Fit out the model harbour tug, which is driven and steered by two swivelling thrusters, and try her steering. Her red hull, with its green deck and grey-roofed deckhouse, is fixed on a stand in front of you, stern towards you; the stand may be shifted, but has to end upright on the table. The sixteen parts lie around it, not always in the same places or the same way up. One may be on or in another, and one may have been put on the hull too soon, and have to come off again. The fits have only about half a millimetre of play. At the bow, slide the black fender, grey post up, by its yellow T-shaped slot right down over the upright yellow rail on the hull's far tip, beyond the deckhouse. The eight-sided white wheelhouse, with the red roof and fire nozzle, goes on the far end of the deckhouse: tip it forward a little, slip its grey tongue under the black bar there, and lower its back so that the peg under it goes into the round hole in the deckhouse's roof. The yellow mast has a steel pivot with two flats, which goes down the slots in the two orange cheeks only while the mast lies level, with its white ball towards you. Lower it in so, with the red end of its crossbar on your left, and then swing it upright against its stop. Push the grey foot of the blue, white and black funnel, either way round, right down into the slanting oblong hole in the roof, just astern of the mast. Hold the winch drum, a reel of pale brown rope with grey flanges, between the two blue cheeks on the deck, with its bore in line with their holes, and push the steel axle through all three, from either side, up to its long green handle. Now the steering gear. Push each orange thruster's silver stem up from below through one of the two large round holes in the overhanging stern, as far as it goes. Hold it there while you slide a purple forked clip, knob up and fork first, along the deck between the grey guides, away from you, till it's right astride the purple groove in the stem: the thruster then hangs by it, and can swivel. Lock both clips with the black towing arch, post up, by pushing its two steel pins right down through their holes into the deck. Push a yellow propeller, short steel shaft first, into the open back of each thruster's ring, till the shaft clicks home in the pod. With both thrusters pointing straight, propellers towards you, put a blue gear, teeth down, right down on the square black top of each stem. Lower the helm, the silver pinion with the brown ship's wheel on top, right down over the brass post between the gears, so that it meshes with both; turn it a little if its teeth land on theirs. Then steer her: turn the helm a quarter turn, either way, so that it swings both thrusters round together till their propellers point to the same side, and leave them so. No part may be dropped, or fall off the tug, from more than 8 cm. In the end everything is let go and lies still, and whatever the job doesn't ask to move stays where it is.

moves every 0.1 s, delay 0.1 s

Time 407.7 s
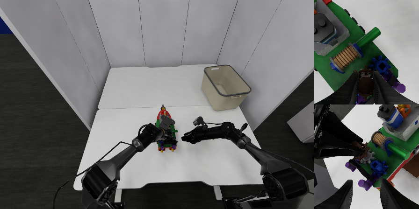C550 R537677341417552519551557565035 L512682352533583545584496445018

L500498498
L499498499
L499498500
L499498500
L500498500
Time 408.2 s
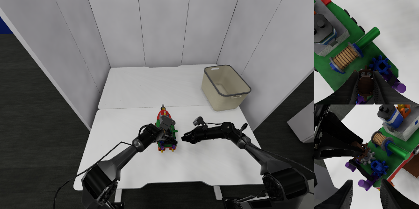C550 R537677341417552519551557565035 L512682352533583545583497445018

hold
L500498499
hold
hold
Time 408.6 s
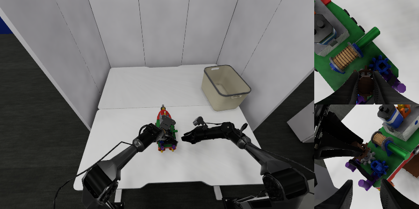C550 R537677341417552519551557565035 L512682352533583545583498444018

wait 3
L501501500
L503503501
L503504501499500500490
L502505502
L502505502
L502506502499500501490
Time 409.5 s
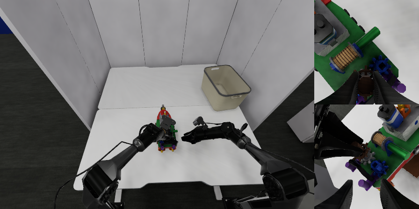C550 R537677341417552519551557565035 L512682352532583545583498445018

L503508501
L503510501
L502508501501501500490
L502507501
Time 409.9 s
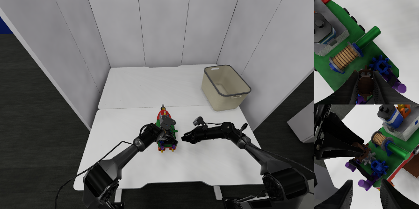C550 R537677341417552519551557565035 L512682352532584544583498445018

L501509501
L501510501499500501490
L501509501
L501509501
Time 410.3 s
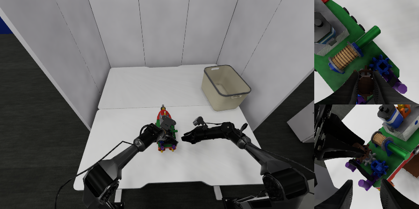C550 R537677341417552519551557565035 L512683352531584544583498445018

L502507501
L502506501
L502506501
L502506502
L501505501
L501504501
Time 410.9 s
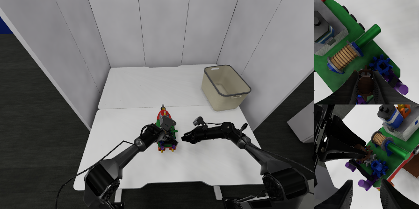C550 R537677341417552519551557565035 L512684352531584544583499444018

hold
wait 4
L501499500500505499490
L501498501500510500490
L501499500500516500490
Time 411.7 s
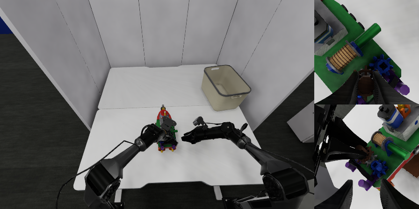C550 R537677341417552519551557565035 L513685352531585543582499442018

L502499499500519500490
L502499499500522500490
L502499499499523500490
L502498499499525500490
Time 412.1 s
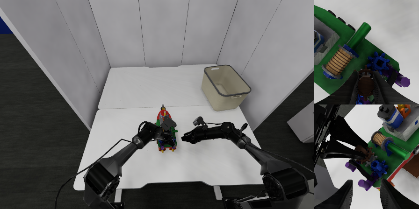C550 R537677341417552519551557565035 L514685352539585536568499427018

L502498499499526499490
L502498498500526499490
L502498499500526499490
L502498499500524500490
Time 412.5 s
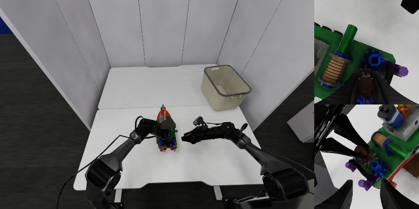C550 R537677341417552519551557565035 L515685351548585523546499411018

L502498499500523500490
L502498499500521499490
L502498499500519499490
L502498500500513499490
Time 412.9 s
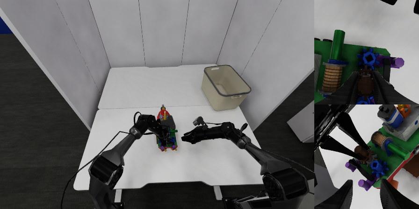C550 R537677341417552519551557565035 L517685350552585511523499403018

L502498500500507499490
L502498500500503499490
L502498501
L502498501
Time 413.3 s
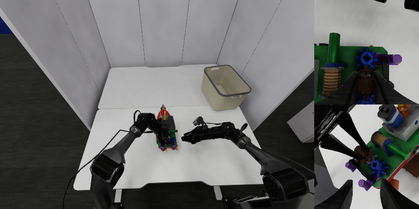C550 R537677341417552519551557565035 L517685350552585508516499401018

L502498501
L501498501
L501498501
L501498500
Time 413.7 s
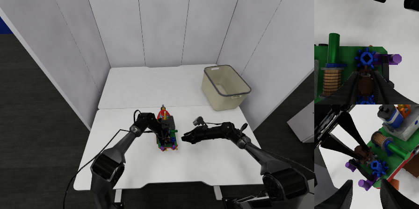C550 R537677341417552519551557565035 L517685350553585507515498401018

L501498500
L501498500
L501498500
L501499500
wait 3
R508508503499503496500 L501499500500500500514
R515516506499507492500 L500499500500500500512
R534530514499515483500 L500499500500500500510
R550542519500521476500
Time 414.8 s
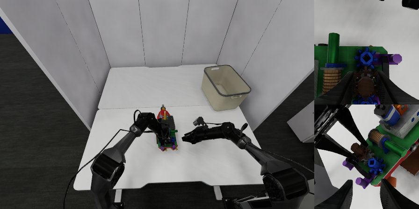C550 R539679342420556521555555563035 L517685350553585506515498401029

R567544525504526472500 L498494500501499499500
R576541528507529471500 L496489501502498499500
R581528532514530472500 L491481500504496499500
R584516534519530473500 L487474499505494498500
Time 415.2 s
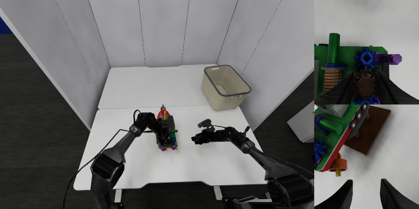C550 R558691348448574542583532546035 L517684350553585507515499401029

R578496536529526477500 L487475497503486500500
R572480536535521480500 L488481496501478502500
R545462529541510488500 L491488497499467503500
R521450521544501495500 L497491498499460503500
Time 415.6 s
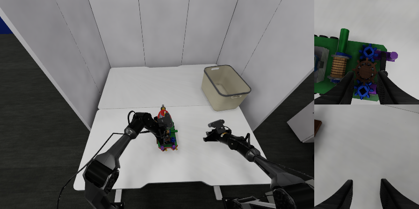C550 R582690357482566573597499524035 L513677349551584516531500405029

R486449502540487504500 L501490500500457499500
R463453487535477510500 L502488501502457496500
R442467466523467515500 L502488503503466495500
R432479450514462516500 L502488503504475494500
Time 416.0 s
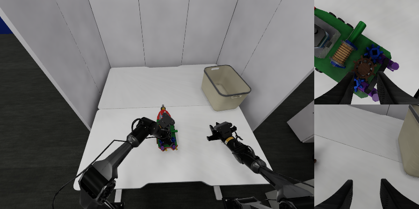C550 R580677358472530591594491532035 L511675349538586535570498428029

R434493440504462515500 L501491503504487496500
R440502435498463514500 L500493502504494498500
R456505445495471510500 L500494502504498499500
R468506455494478507500 L500494502504500500500
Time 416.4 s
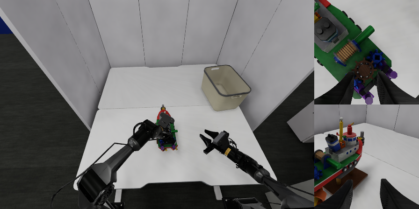C550 R562674343435517574576502565035 L510674349535584541580496441029

R483504472496487504500 L500494502504500500500
R491503485497493502500 L501494502503500500500
R496502492499497502500 L501495501
R497501495 L500497501
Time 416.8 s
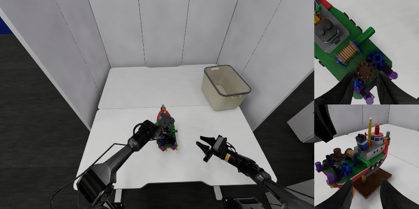C550 R556675335425517564566507575035 L510673349534584543580497441029

R497501495 L500497501
R498500496
R498500497
R499500498
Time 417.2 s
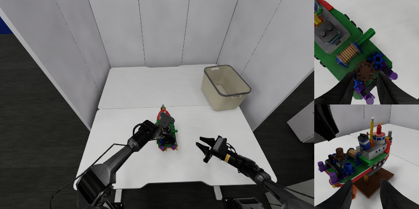C550 R556676334425517564565509575035 L510673349535583544580498441029

hold
hold
hold
hold
L501506502500500500515
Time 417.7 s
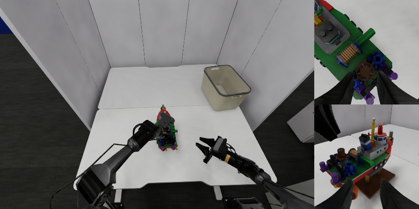C550 R556676334424516563565509576035 L510673349535583544580498441029

L503512503500500500515
L504518505500500500508
L504524504
L503526504
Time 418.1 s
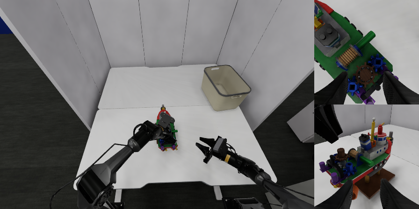C550 R556676334424516563565509576035 L511674350536582545581498441044

L502521502
L502519502
L502517502
L502518501
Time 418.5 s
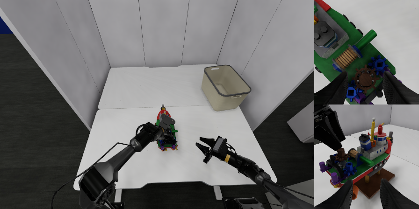C550 R556676334424516563565509576035 L512678351536582545581498441044

L502518501
L501516500
L501515500
L501515500
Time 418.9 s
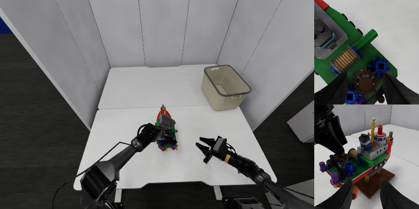C550 R556676334424516563565509576035 L513681352535582545581498441044

L501514500
L500512500
L500510499
L499510499
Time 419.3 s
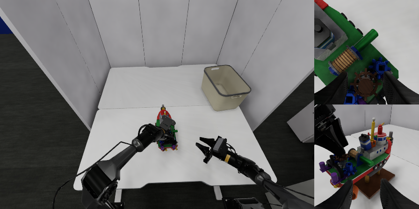C550 R556676334424516563565509576035 L513682352535582545581498441044

L499510499
L499509499
L499508499
L500505499
L500502500
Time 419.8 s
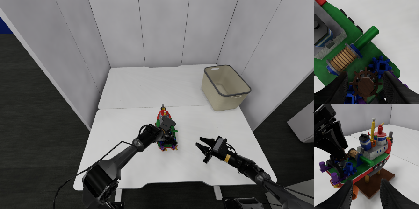C550 R556676334424516563565509576035 L513684352535583544581498441044

hold
hold
hold
L500499500500500500460
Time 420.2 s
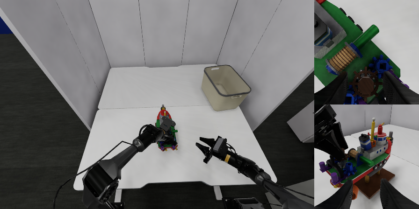C550 R556676334424516563565509576035 L513685352534583544581498441044

L500499500500500500460
L500499500500500500471
L500499500500500500483
L500500500500500500483
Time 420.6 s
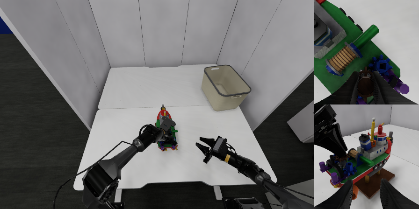C550 R556676334424516563565509576035 L513685352534583544581498441018

L500500500500500500483
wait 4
L500500500500504500490
L500500500500509500490
L500500500500514500490
L501500499499516500490
L501500499499518500490
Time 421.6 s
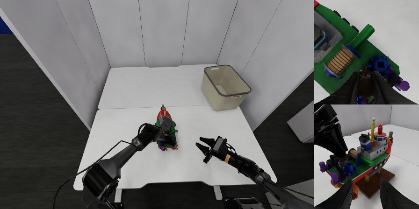C550 R556676334424516563565509576035 L513685352539583540574499433018

L501500499499520500490
L501500498499521500490
L501500498500522500490
L501500498500522500490
